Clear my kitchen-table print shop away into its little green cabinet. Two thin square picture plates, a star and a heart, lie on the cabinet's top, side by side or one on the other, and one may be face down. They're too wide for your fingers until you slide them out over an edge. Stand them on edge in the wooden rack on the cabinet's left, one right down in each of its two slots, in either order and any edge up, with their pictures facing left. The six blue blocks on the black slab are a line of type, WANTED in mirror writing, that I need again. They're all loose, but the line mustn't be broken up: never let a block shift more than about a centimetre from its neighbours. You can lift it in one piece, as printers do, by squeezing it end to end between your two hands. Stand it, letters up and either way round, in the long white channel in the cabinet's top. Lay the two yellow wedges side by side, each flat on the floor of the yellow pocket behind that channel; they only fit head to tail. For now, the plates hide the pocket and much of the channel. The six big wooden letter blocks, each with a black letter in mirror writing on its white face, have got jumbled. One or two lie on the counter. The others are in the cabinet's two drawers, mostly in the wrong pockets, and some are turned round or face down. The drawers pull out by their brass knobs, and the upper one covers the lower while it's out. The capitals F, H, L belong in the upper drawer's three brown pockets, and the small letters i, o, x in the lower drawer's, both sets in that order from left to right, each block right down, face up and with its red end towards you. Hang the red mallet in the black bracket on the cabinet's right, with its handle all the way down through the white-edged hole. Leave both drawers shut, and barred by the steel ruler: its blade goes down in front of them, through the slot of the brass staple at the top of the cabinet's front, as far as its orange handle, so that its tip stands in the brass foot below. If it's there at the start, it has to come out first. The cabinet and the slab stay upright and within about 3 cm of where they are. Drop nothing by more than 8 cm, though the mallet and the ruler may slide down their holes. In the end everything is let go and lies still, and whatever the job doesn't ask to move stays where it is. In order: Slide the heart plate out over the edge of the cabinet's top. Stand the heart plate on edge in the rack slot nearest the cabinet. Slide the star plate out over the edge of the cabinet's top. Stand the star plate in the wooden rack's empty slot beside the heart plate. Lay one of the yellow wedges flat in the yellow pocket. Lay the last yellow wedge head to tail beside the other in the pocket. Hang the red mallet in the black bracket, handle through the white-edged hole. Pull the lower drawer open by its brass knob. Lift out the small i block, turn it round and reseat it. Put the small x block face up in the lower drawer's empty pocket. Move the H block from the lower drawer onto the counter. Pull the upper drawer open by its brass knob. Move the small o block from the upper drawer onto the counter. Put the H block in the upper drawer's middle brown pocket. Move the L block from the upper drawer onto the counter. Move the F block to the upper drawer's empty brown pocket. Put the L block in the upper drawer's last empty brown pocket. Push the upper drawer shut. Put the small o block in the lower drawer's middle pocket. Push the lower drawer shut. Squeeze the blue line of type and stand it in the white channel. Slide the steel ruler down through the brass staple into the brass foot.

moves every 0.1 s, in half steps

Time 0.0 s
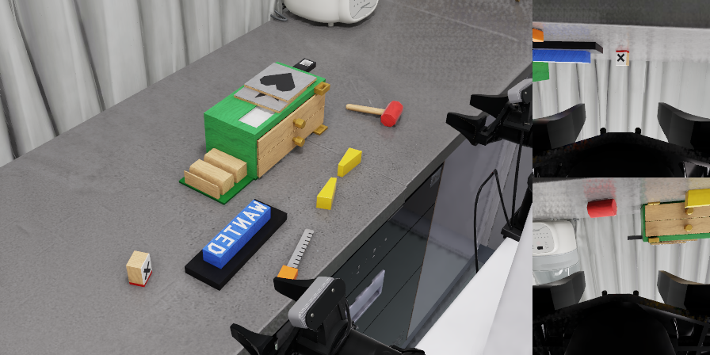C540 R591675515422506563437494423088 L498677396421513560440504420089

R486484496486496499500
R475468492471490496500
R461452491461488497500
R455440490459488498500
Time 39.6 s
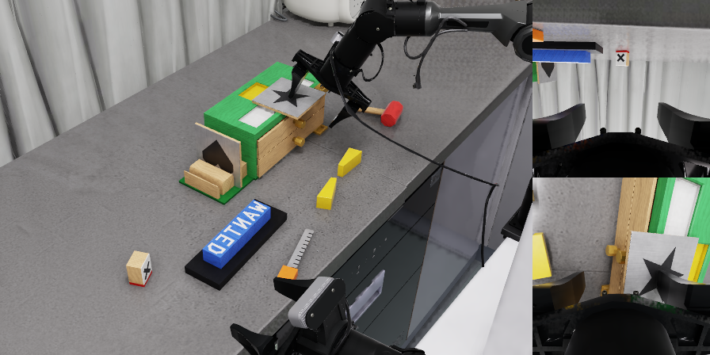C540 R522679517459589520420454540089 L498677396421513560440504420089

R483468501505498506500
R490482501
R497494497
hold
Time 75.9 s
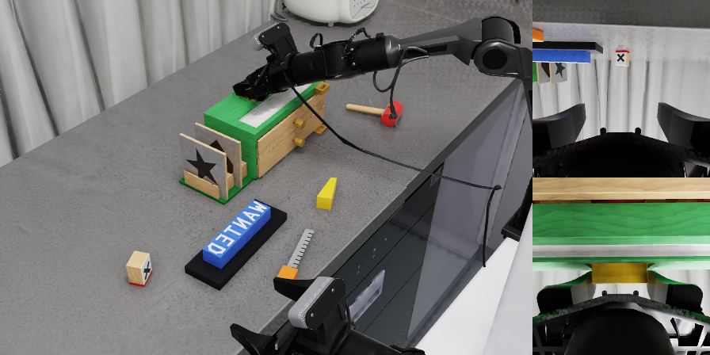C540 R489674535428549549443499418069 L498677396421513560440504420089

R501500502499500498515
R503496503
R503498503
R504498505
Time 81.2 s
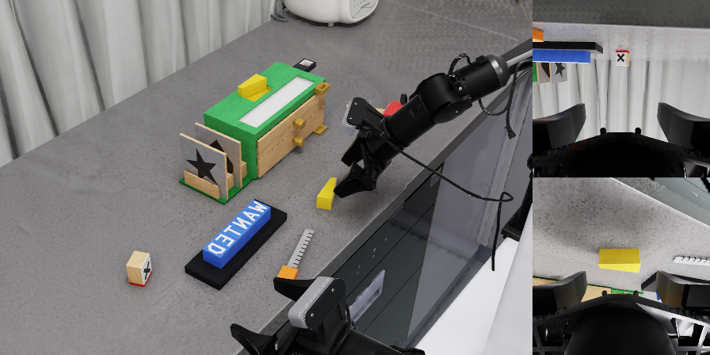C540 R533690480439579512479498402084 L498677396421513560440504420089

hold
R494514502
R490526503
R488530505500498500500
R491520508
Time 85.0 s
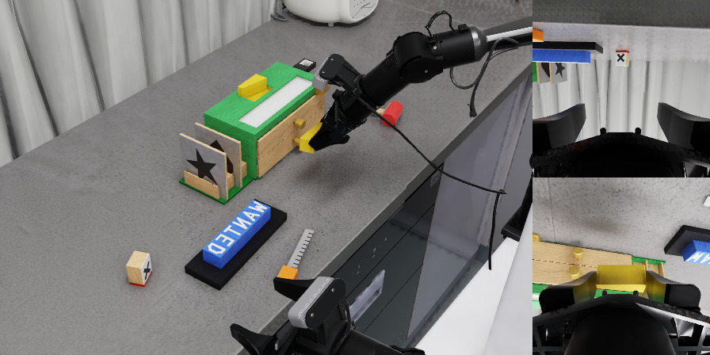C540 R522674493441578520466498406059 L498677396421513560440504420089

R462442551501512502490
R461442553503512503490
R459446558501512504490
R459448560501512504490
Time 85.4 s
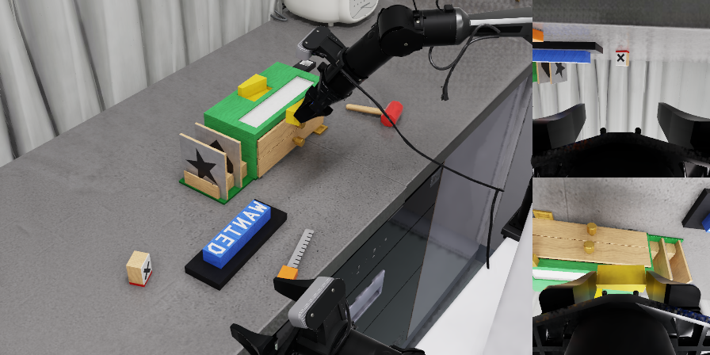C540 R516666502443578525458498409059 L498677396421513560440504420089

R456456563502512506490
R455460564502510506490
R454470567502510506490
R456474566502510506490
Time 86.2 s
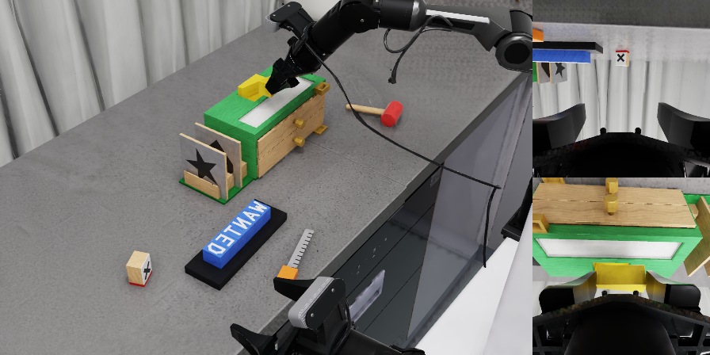C540 R505665520446578531447498415059 L498677396421513560440504420089

R479480531504504507490
R482480525505504509490
R485478520505502509490
R486476517505502509490
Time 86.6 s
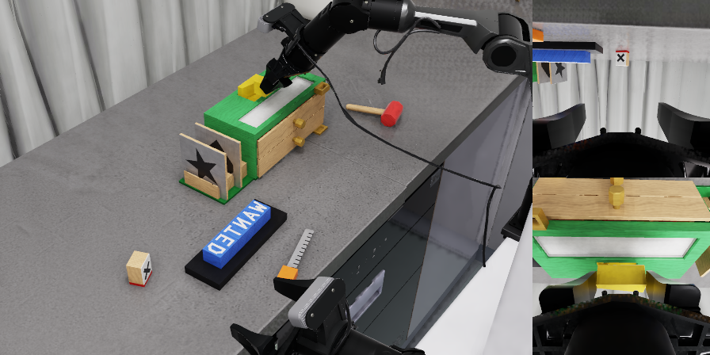C540 R503667524448579533445498416059 L498677396421513560440504420089

R484474518506502510490
R484472518505504512490
R485472520505504512490
R486468517505502512490
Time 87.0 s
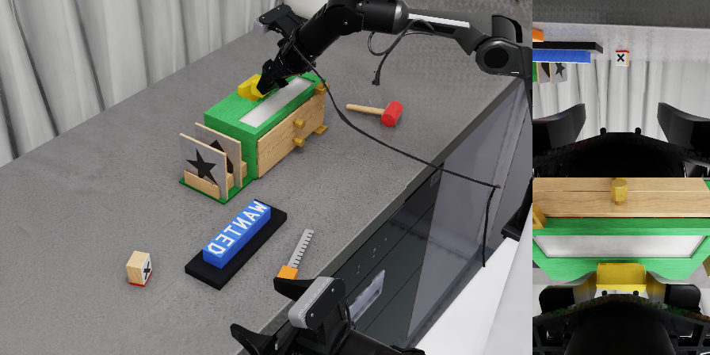C540 R502669526449579533444498417059 L498677396421513560440504420089

R489466512506502510490
R491464508506500510490
R494464505506500510490
R495464504506500510490
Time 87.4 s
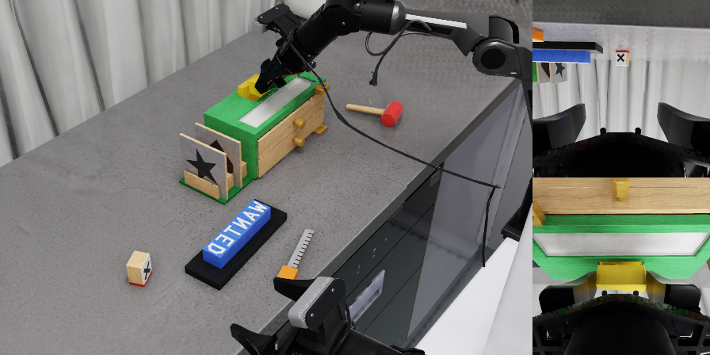C540 R501669527449579534443499418059 L498677396421513560440504420089

R495464504506500510490
R494466502503498510490
R494470500502498509490
R497478500502498506490
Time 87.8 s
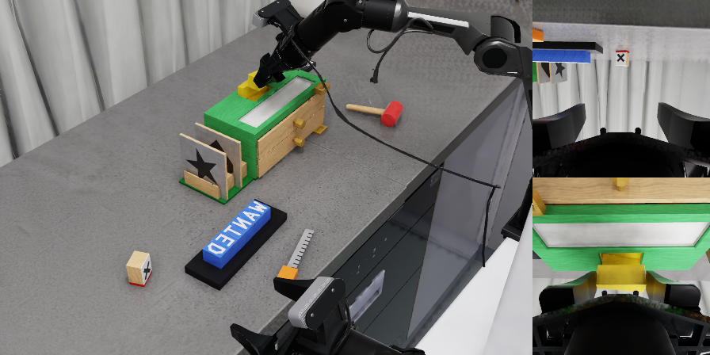C540 R500666528446576535443498418059 L498677396421513560440504420089

R500488500
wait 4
R497512503499500498490
R494520502499500496490
R494526502498500494490
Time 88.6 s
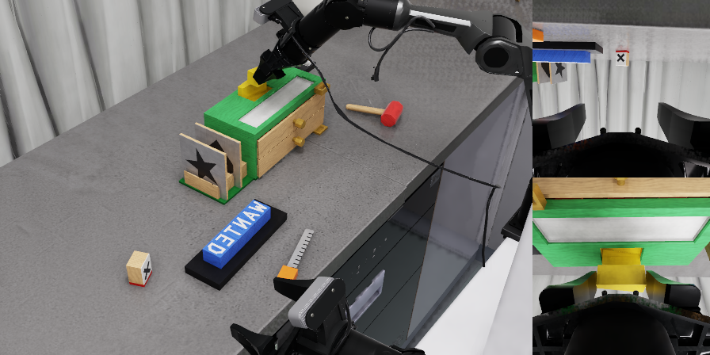C540 R500665528445576536443498418059 L498677396421513560440504420089

R493530504498500494490
R493530504496500493490
R493528504496502493490
R494528502496502493490
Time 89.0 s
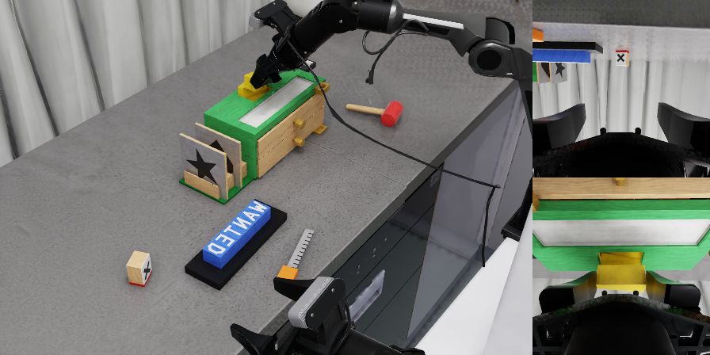C540 R498667529447577535443498418059 L498677396421513560440504420089

R498528501496502493490
R500524500498500494490
R502518499
R502514499
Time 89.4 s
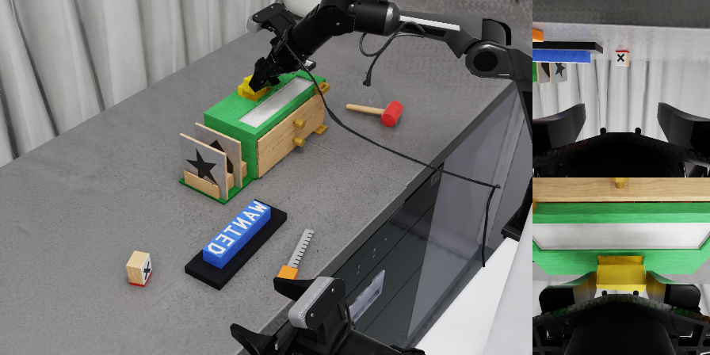C540 R498669529447578535443498418059 L498677396421513560440504420089

R502514499
R503514500
R503512500
R503510500
R502508499
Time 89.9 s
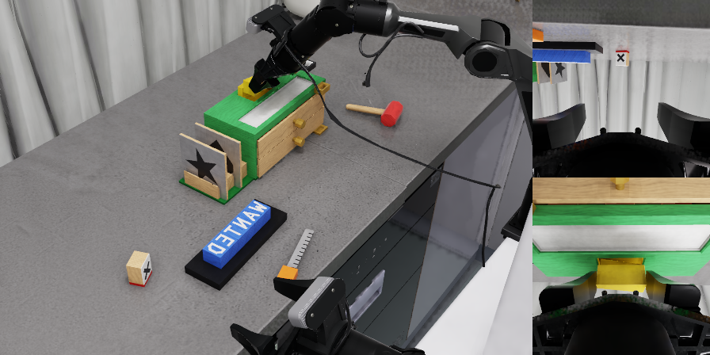C540 R498670529448578535443499418059 L498677396421513560440504420089

R503506497
R503504500
hold
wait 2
R500506500
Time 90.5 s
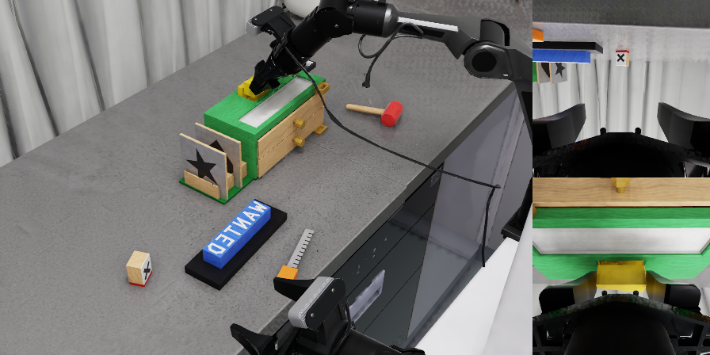C540 R498671529449579534443499418059 L498677396421513560440504420089

R500512500
R497512500
R496510501
R498514501
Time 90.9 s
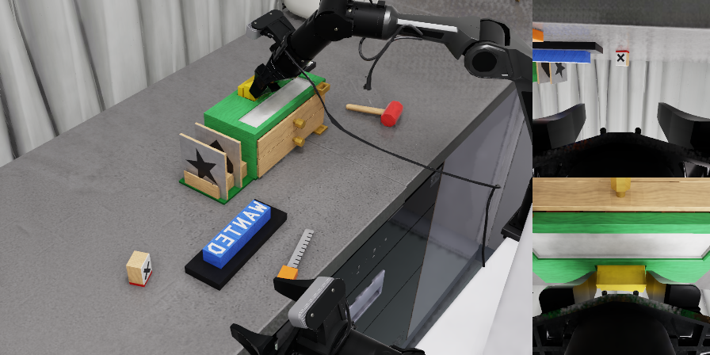C540 R498673529448579534444499417059 L498677396421513560440504420089

R498516501
R502514499
R503508500
R502506499
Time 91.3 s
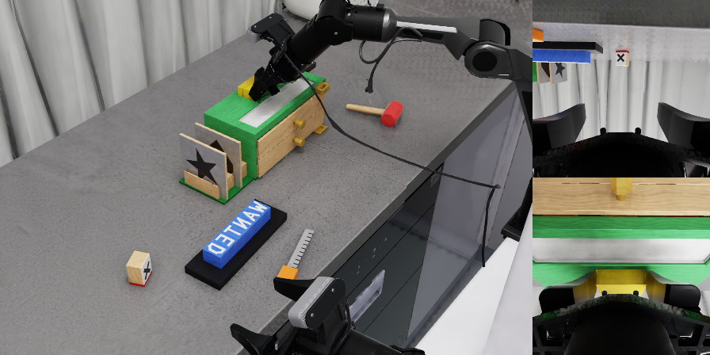C540 R498674529448578534444499417059 L498677396421513560440504420089

hold
hold
R502502499500502500519
R502502499500502500519
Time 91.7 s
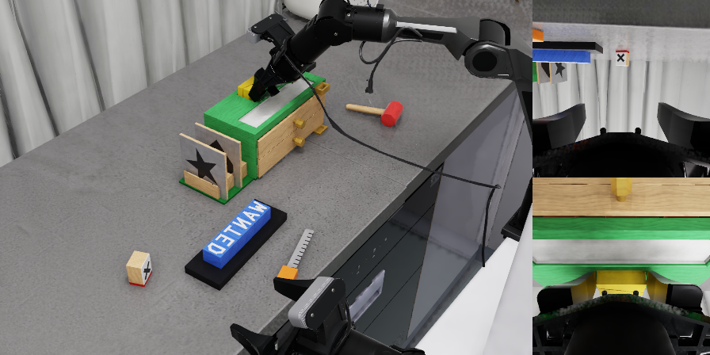C540 R498675529448579534443499418068 L498677396421513560440504420089

R502500499500502500515
hold
R500496497
hold
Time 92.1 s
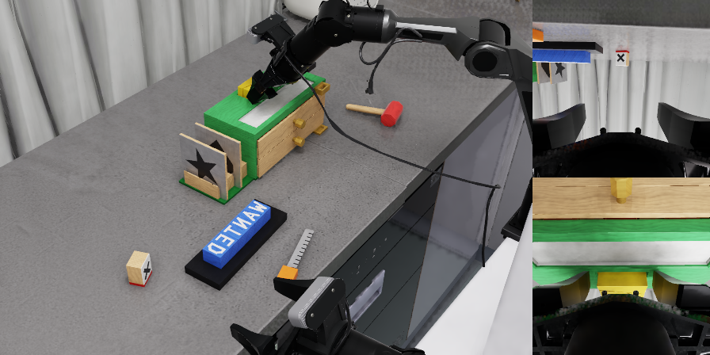C540 R498675529449579535443499418076 L498677396421513560440504420089

hold
R503484495
R509468492
R512456490
R512446490
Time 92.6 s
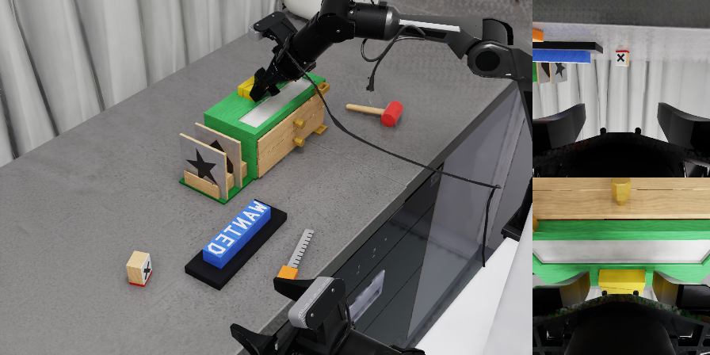C540 R500672528450579535442499418076 L498677396421513560440504420089

R534460497499498498500
R558480506495494494500
R574496514493494488500
R580508521490494485500
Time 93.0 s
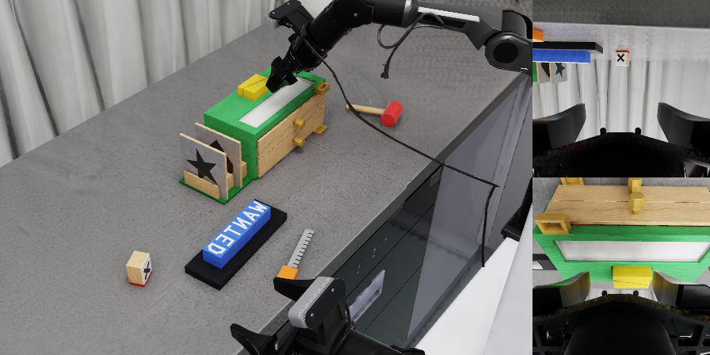C540 R509667528452582532444500417076 L498677396421513560440504420089

R583514521489494483500
R582516520487494485500
R581518518487494485500
R578520518487494485500
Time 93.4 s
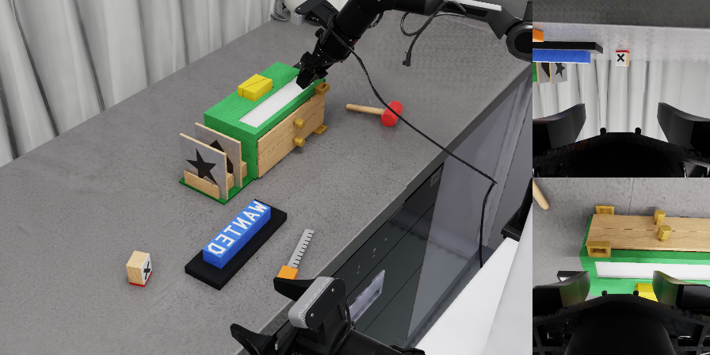C540 R523668532458587526447500415076 L498677396421513560440504420089

R578526518486494483508
R578530518486494483508
R577536517486494483500
R575542515483492483500
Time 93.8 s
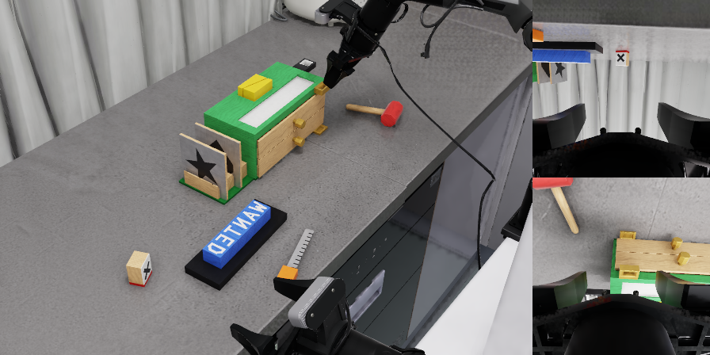C540 R537670536464591522449500414084 L498677396421513560440504420089

R574546516483492483500
R573550515483492483500
R570554515484494484500
R568556513484494484500
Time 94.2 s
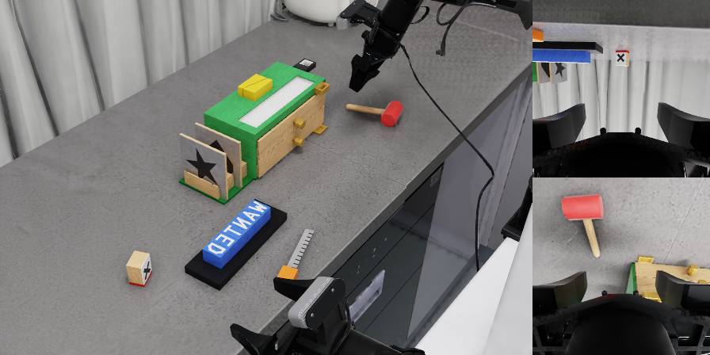C540 R550675540471594517452501412084 L498677396421513560440504420089

R564560514484494484500
R561564514484494484500
R539552506485496489500
R532550504487496490500
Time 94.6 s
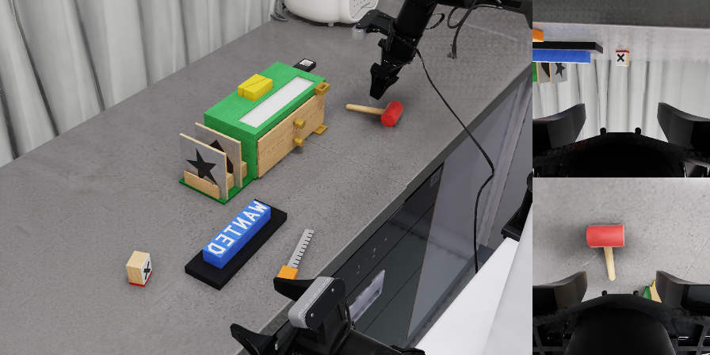C540 R560681543477596514454502411084 L498677396421513560440504420089

R528550502486496493500
R529552504485496492500
R520544499486498493500
R514540498486498493500
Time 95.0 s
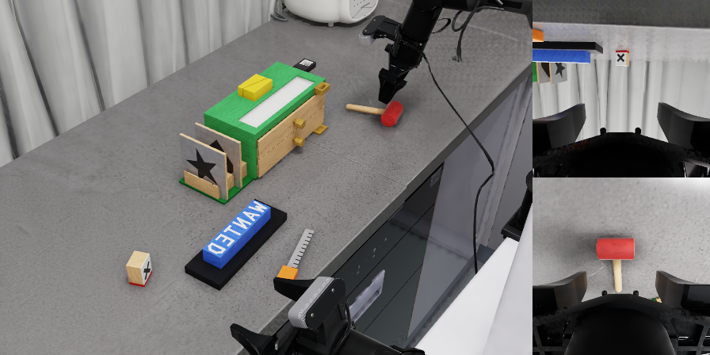C540 R564684545479597513456503410084 L498677396421513560440504420089

R513542497486498493500
R514544498486498493500
R513544497486500493500
R512544495486500493500
